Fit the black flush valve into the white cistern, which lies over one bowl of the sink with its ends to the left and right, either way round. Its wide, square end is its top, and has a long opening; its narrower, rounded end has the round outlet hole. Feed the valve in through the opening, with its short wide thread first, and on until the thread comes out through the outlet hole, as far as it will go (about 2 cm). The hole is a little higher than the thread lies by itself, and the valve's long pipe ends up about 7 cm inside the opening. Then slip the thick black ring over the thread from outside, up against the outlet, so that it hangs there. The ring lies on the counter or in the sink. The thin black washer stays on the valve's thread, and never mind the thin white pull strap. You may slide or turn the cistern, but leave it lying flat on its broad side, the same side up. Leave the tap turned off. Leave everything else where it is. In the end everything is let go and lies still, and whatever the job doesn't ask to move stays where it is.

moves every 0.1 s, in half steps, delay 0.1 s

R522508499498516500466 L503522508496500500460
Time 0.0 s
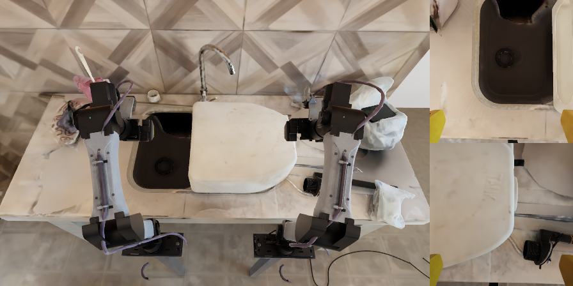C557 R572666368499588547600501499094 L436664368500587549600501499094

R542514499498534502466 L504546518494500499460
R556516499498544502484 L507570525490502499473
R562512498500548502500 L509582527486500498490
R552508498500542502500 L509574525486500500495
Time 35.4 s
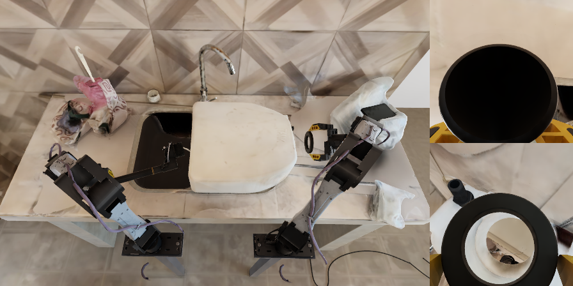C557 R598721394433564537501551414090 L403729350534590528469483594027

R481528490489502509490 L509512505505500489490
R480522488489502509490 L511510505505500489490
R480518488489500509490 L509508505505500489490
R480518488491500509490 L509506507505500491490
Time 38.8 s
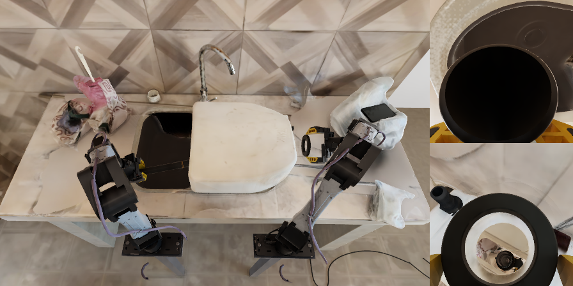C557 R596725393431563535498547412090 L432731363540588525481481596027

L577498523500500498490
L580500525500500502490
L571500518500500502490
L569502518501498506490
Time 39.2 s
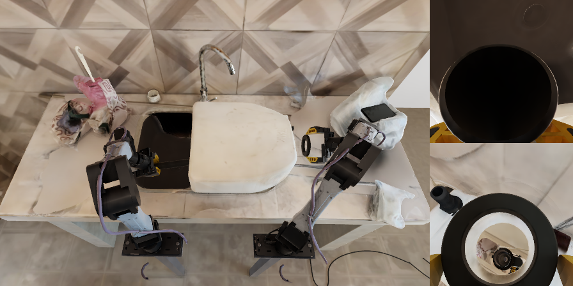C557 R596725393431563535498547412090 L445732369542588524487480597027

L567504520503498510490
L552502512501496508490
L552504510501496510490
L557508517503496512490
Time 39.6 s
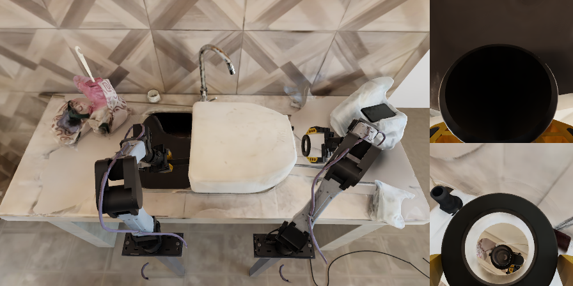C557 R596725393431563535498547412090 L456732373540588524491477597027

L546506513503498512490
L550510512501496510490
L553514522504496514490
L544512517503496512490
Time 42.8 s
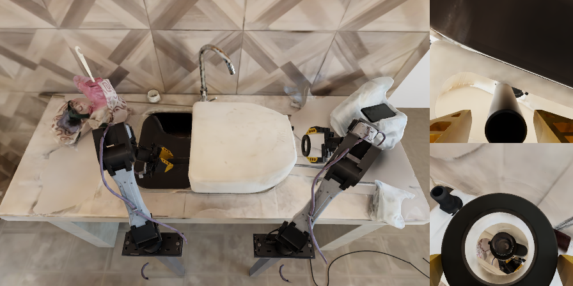C557 R596725393431563535498547412090 L458733375591542495490533594049

L499492510507492489500
L499494506503492490500
L499496506503492490500
L498498504501494492500
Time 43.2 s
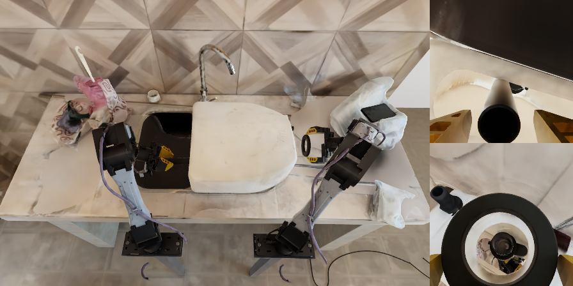C557 R596725393431563535498547412090 L458732376592540498490529595049

L500500500499496494500
hold
hold
hold
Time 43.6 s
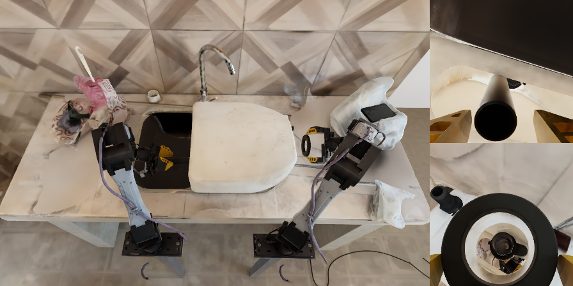C557 R596725393431563535498547412090 L458731377593537500488528595049

L502502496
L502502496
L502502496
L499508492
L496514484
L496514486
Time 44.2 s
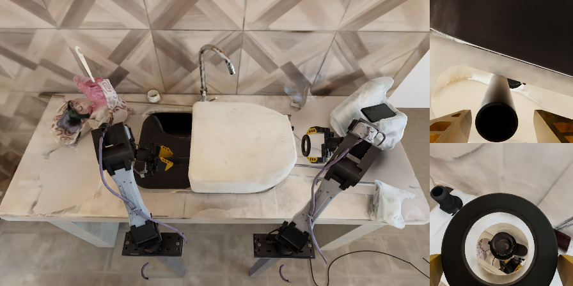C557 R596725393431563535498547412090 L458732376593537500488529595049

L497510492
L498506498502502502463
L498506498502502502463
L498506498502502502482
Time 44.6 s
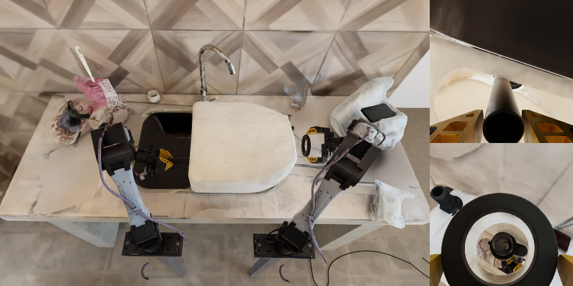C557 R596725393431563535498547412090 L457733375593536501488530595028

L498504498502502502486
L498504498500502502486
L498504498500502502486
L522498499504504503490
L544490499507504505490
L562486498509506507490
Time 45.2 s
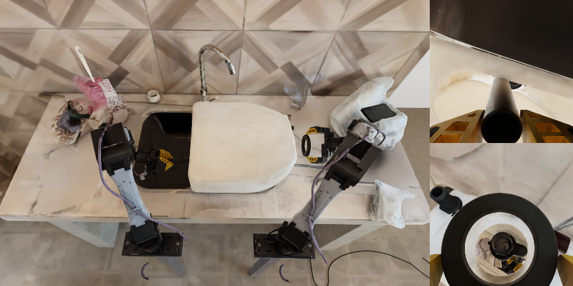C557 R596725393431563535498547412090 L458733375594535502487529595027

L577482501511508507490
L580484496509508505490
L578484497506506503490
L554484495
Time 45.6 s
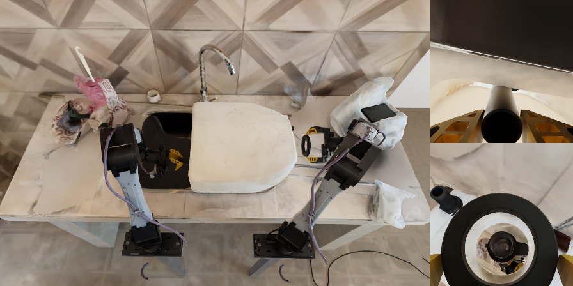C557 R596725393431563535498547412090 L469733376593537503490517598027

L550484496500502502490
L546486498504500502490
L550484498504502502490
L537484493
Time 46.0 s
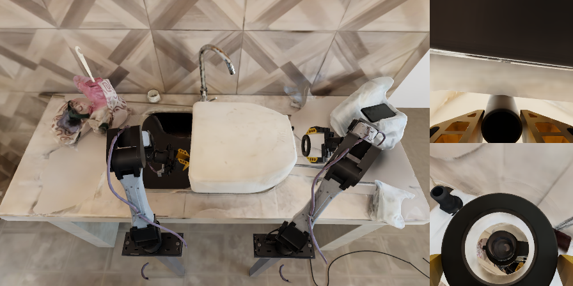C557 R596725393431563535498547412090 L476734376593538504491511599027

L534484494496502500490
L532486496500502502490
L532486498502502502490
L530486496500502502490
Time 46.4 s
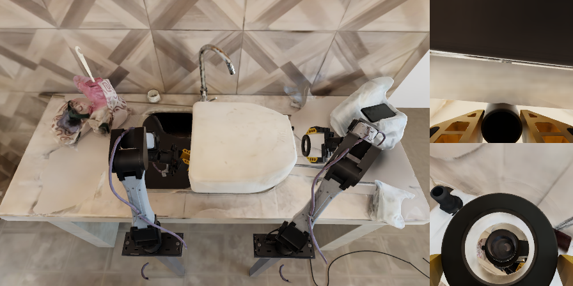C557 R596725393431563535498547412090 L480734377593537504492510599027

L530486494500502502490
L530488494502502502490
L530488494
L523488493
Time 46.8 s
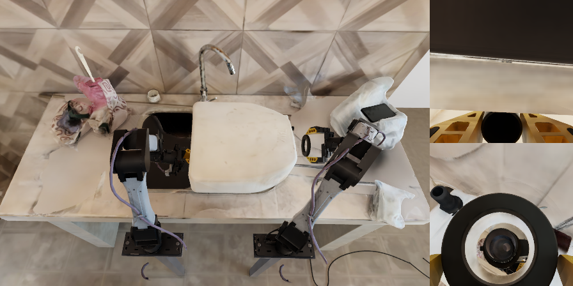C557 R596725393431563535498547412090 L483734377593537505492507599027

L517486494
L512484497
L512484497
L510484499
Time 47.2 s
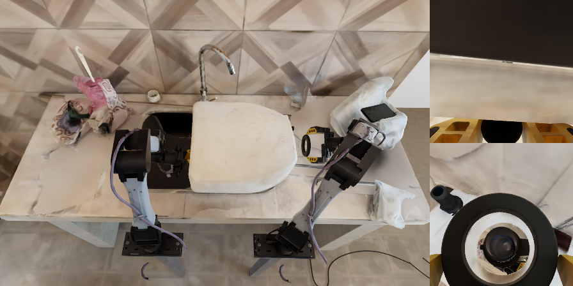C557 R596725393431563535498547412090 L484735376593537504492509599027

L510484499
L508486499
L506490499
L504494500
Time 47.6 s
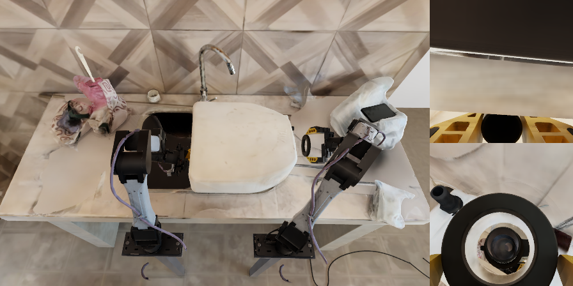C557 R596725393431563535498547412090 L485733376592538504493508599027

L502496498
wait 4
L504498502
L508498501
L512498501
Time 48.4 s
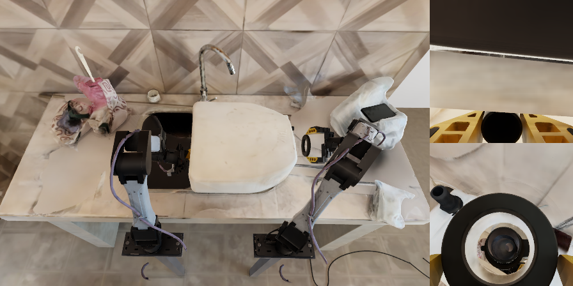C557 R596725393431563535498547412090 L485733376592539504493508599027

L512498501
L510496501
L510496503
L510498503
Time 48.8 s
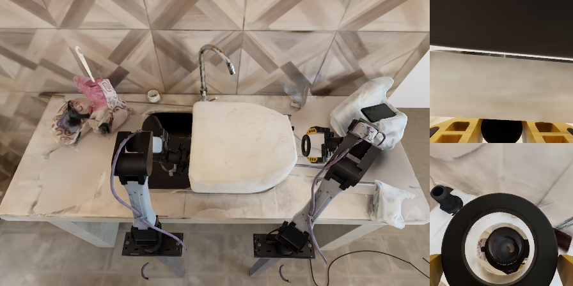C557 R596725393431563535498547412090 L487733376592539503493507600027

L510498503
L506498501
L504498502
hold
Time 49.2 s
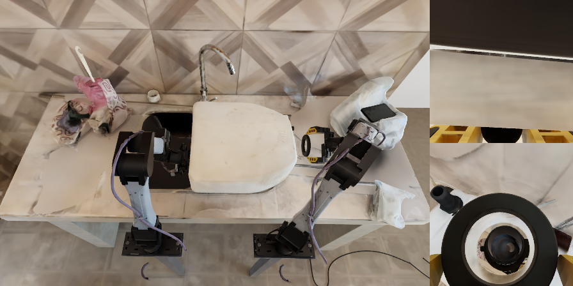C557 R596725393431563535498547412090 L489733376592539503493508599027

L500498502
hold
L500498504
L500498502
L500498502
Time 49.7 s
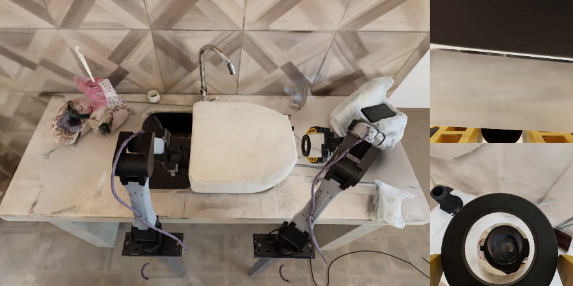C557 R596725393431563535498547412090 L489733376592539503493508599027

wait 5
L502498500502502498490
L504498498
L508498497502504498490
L509498495
L511498495502506498490
L513498492500506498490
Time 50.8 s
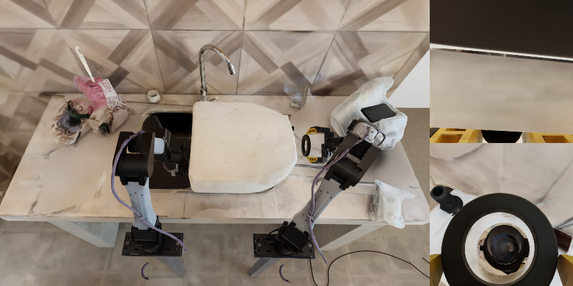C557 R596725393431563535498547412090 L490733376592539503493508599027

L511498495500506498490
L507498495
L506498499
L506498501
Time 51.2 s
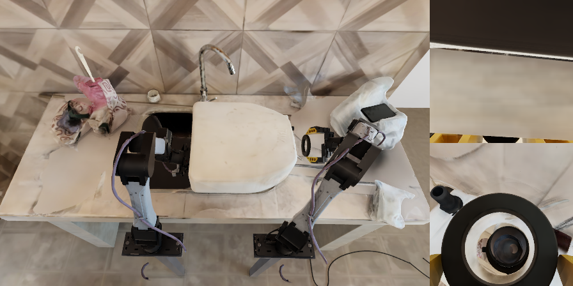C557 R596725393431563535498547412090 L490733375592539502494509599027

L508498501508502499490
L510498501510500499490
L510498499508500499490
L503496494
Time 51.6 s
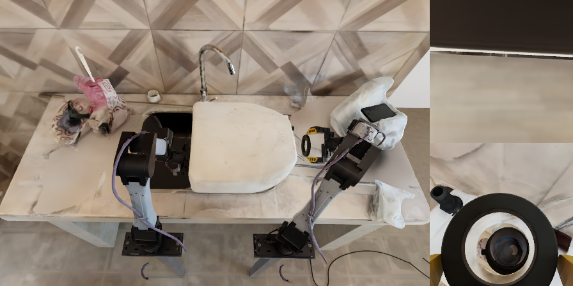C557 R596725393431563535498547412090 L491733376592538503495503600027

L503496496
L502496496
L502498496
L502498498
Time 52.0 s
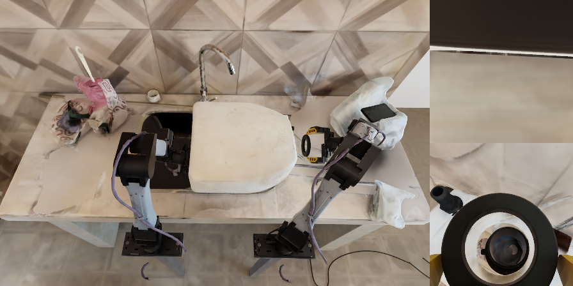C557 R596725393431563535498547412090 L492733375592539503495504600027

hold
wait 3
R496502498 L506498503498502498490
R490504497502500498490 L511500509
R485504494500502498490 L516500512496504498490
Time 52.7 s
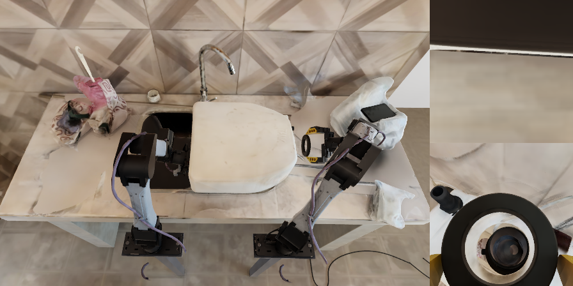C557 R596726393431563535498547412090 L492733375592539503495505600027

R481500492 L518500518498506498490
R481490494501502494490 L519502522496508498490
R483488496501502494490 L519506520494506497490
R483490496501502494490 L519508520495506495490
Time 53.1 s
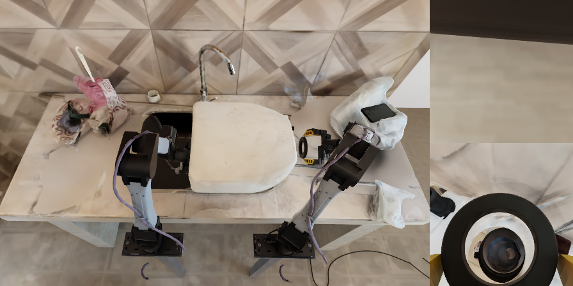C557 R593728392432564535498546411090 L494732377592540501497506600027

R485494494499502494490 L518508518496506497490
R489494493 L514508516496506497490
R491494493499500494490 L514508514496504497490
R491496495501500492490 L514510516495504495490
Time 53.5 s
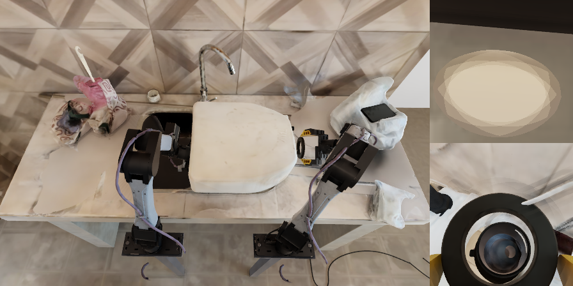C557 R591728392432564536497546411090 L497732379592539498499507600027

R491496493499500492490 L514510514495504495490
R493494495 L509508511496504497490
R498494496 L507506509496502497490
R502494496 L507506509
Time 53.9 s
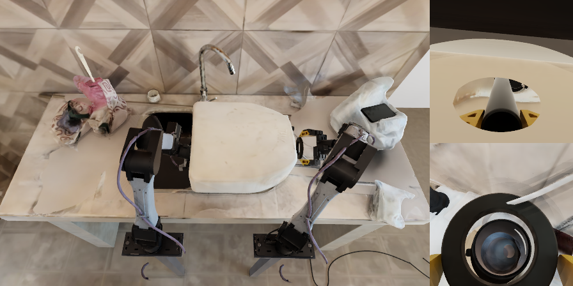C557 R590728392433565536498546411090 L498733380592539497500508600027

R502494496 L507508509
R502494496 L507508509
R502494498 L505506507
L502502504
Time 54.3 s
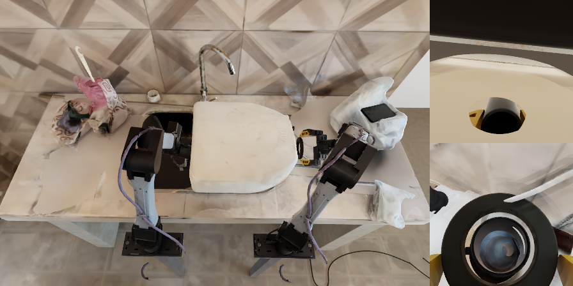C557 R590728391434566536499546411090 L498733380592538496501509600027

hold
hold
hold
hold
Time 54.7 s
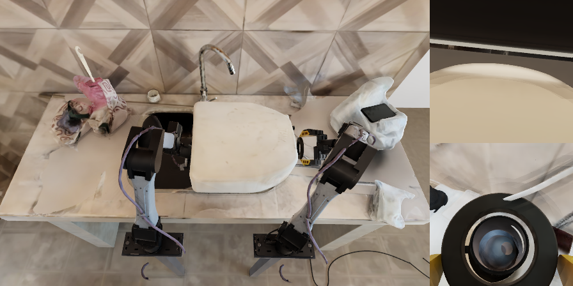C557 R590727391435567535499546411090 L498734381592538496501509600027

hold
R494500503
R488500503502498502490
R484500504500496502490
R482498504
R483496506500496502490
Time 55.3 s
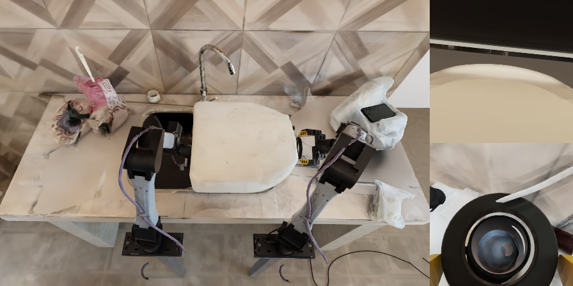C557 R588728392434567535500546411090 L498734381592538496501509600027

R482496504500496502490
R490496503
R496496502
R494502501
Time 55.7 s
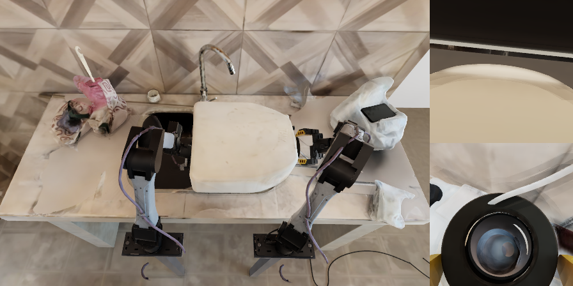C557 R586728392434567533502546411090 L498734381592538496501509600027

R494510501498498504490
R494516499495498505490
R496520498495500507490
R492522499495498507490
R486522500493496507490
R482518500495498509490
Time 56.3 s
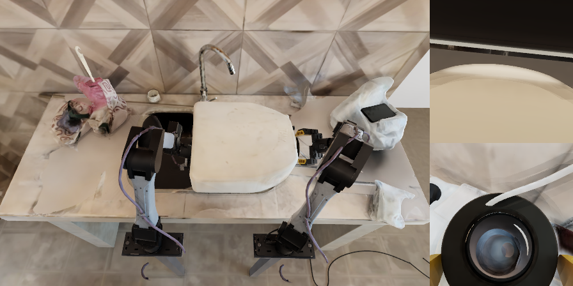C557 R586728392434567533503546411090 L498734381592538496501509600027

R480514500497502510490
R482514498497504510490
R483504496497506512490 L502500500
R485498496499508510490
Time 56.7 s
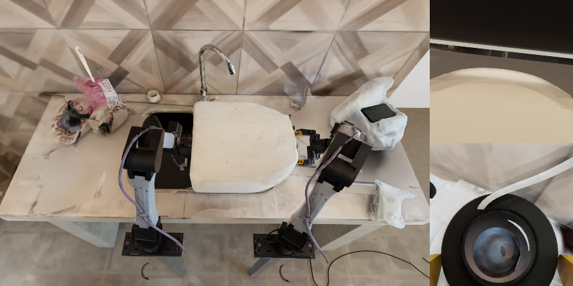C557 R584729392432566533501546411090 L498734381592538496501510599027

R485496496501508510490 L504500500
R485496496499506510490 L504500500
R485496496497502510490
R485496496499500510490
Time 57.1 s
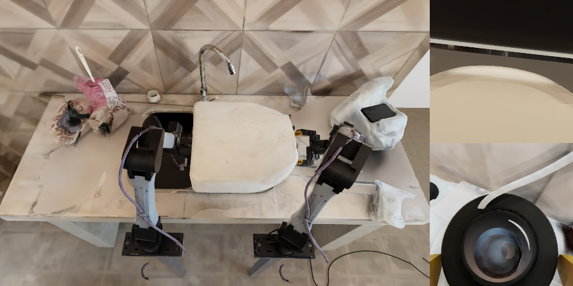C557 R583729392434566536498547412090 L498734381592538496501510599027

R486496498499500510490
R486496498499500510490
R486496498499500510490
R488496497501500508490
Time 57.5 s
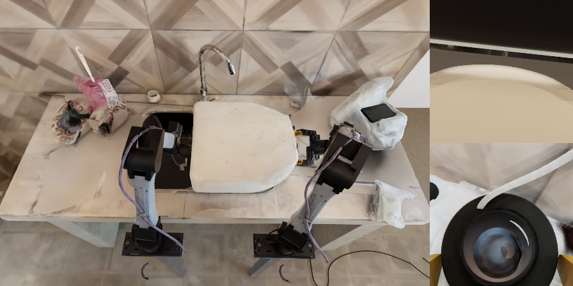C557 R583729392434566536498547412090 L499734381592538496501510600027

R488496499501500508490
R488498499501500508490
R488498499
R490498499
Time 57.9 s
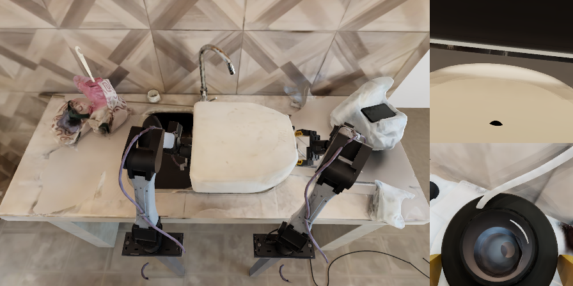C557 R583729392433564537497547412090 L499734381593538496501510600027

R490498499
R490498499
R490498499
R490498499
R490498499
R490498499
R484498500 L508500499
R480498500 L512500499
R480498498 L512500499
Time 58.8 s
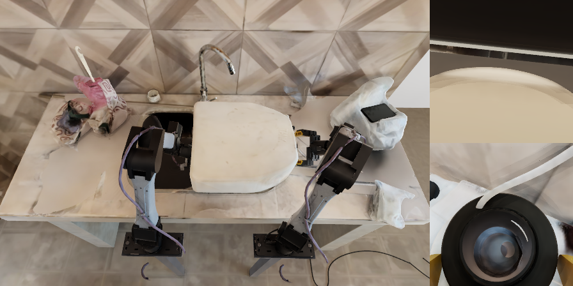C557 R583729392433564538496548412091 L499734381593538496501509600027

R480498498 L510498497
R477498497497498506490 L510498497
R477498497497498506490 L510498497
R477498497497498506490 L510498497
R477498497497498506490 L510498497
R477498497497496506490 L510498497
R477498497497496506490 L510498497
R477498497497496506490 L510498497
R477498497497496506490 L510498497
R477498497497496506490 L510498497
R477498497497496506490 L510498497
R477498497497496504490 L510498497
R486498498497496506490 L506498497
R494498497497496506490 L504498498
R494498499497496504514 L504498498498502500516
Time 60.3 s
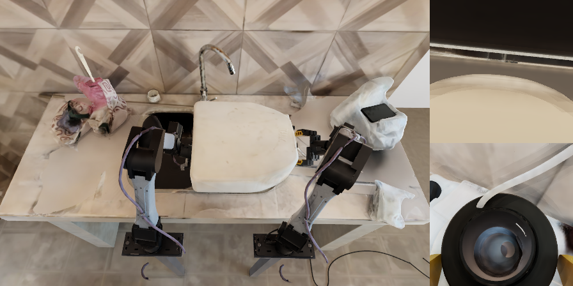C557 R584729393434564539496549413091 L499734381593537496500509600027

R494500499497498504505 L504498498500502500516
R494500503 L504498500500502502511
R509508507
R517510504
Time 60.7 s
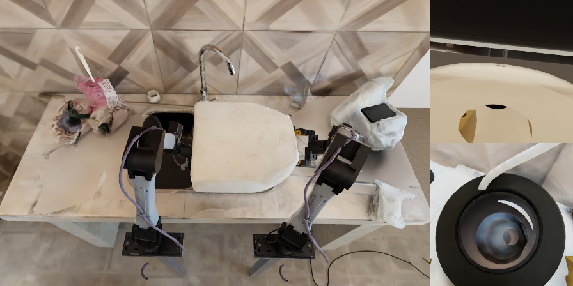C557 R580727392430561537495547412094 L499733381593536496501509600041

R517510504
R531500504 L478500499502500502500
R545490505 L452498500506500501500
R555482505 L428498503512500501500
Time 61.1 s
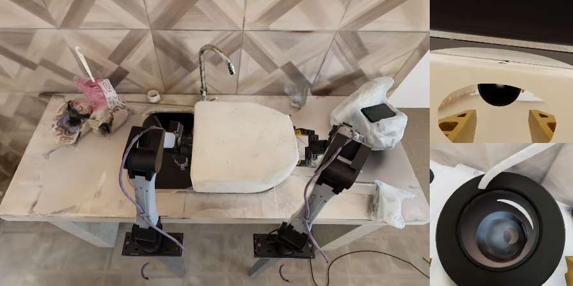C557 R581726391429561536495546411094 L499732380593536494502511599041

R565480508503500494500 L410504509518498502500
R563484506505498491500 L401504516525498503500
R557488507505498491500 L405504516527500503500
R549492504505496491500 L418514508523502505500
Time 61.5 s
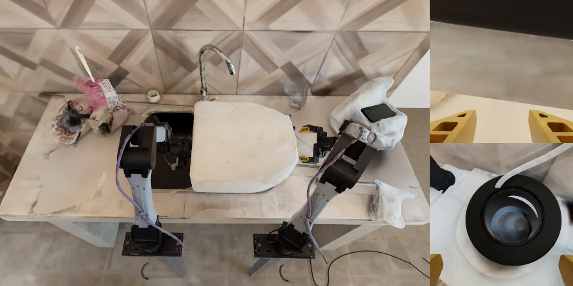C557 R588721392429561536493545411094 L488730380594535494502512599041

R545496503505496491500 L430522501519502508500
R539502503503498490500 L439524497515502508500
R534504502503498492500 L443524495509502509500
R532504500501498492500 L449526494505502509500
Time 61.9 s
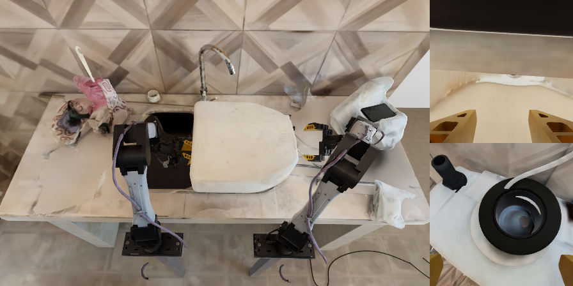C557 R591718393429560536494547412094 L480728382594533497501505600041

R532506500499498492500 L453526492505502511500
R530508500499498492500 L457526491503504512500
R528510499501498492500 L456526489499502512500
R528510499499500492500 L456530489499502512500
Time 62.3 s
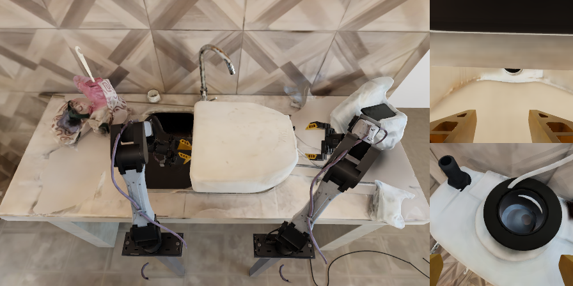C557 R593717393429560536495547412094 L476728383595532498502501600041

R530508498499500492500 L456528485497502512500
R528510499499500492500 L464528486495502513500
R524512497499498492500 L470528486495502513500
R522514497499498492500 L474528485495502513500
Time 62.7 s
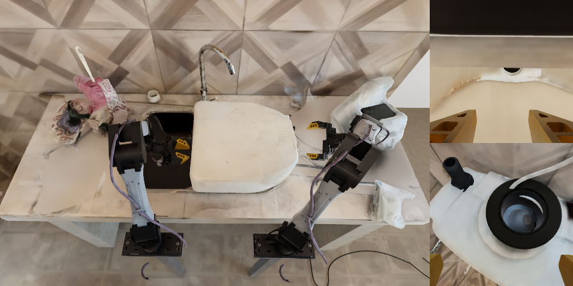C557 R594717393429560537494547412094 L474728383595532499501500600041

R522514497499498492500 L474528485495502511500
R522514497499500492500 L474528485495502511500
R518512498497500494500 L474528485493502511500
R512508499 L480522486493502511500
